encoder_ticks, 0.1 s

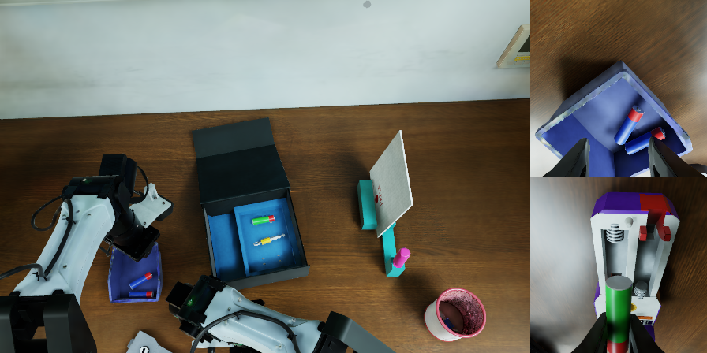R joints 60 120 86 -77 10 -28, 180 1 61, -3 -37 -93, 100 -2 -3, 13. L joints -1 110 85 -65 0 33, 359 249 98, -2 0 -100, -55 -83 1, 34. Camera 60 -7 941, 47 0 -88, -3 -100 -1
2726,3411,3029,1176,2156,1731,13,2039,3298,3016,1303,2045,2419,34

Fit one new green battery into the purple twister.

2729,3411,3020,1184,2165,1739,0,2039,3298,3016,1303,2045,2419,34
